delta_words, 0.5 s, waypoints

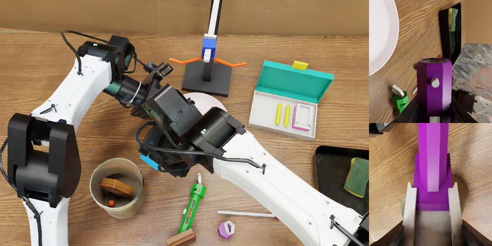R -53 661 265, -43 88 20, 77 47 -43, 45. L -12 699 381, 85 48 -22, 44 -88 -19, 24. Camera 867, 1 89 46, 100 -1 0

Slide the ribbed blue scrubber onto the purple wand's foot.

R right 5 down 18 away 26 tipaway 1 cw 2 tipright 1 close 3 L right 5 up 8 near 5 tipnear 1 tipright 1 close 24
